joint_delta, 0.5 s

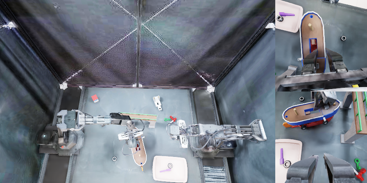R joints -1 -42 47 0 50 0, 0 -203 204, 0 57 -82, 100 0 0, 9. L joints 10 19 8 -34 65 99, -29 27 87, -49 -12 -86, -25 97 2, 28. Camera -222 6 1251, 44 0 -90, 2 -100 1

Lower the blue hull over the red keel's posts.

L500504506494490508472
